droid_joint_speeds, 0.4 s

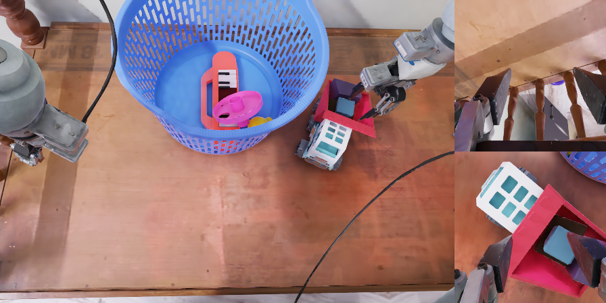R joints -101 -59 36 71 70 26 -74, 509 -336 192, -6 27 -96, 96 29 2, 55. L joints 67 64 -42 -114 -45 6 66, 389 306 259, 17 24 -96, -91 41 -6, 59. Camera 144 2 865, 35 -5 -93, -1 -100 5

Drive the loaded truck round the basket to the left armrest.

[0.34, -0.03, 0.09, 0.50, -0.79, 0.67, 0.35, 0.45, 0.00, 0.00, 0.00, 0.00, 0.00, 0.00, 0.00, 0.40]
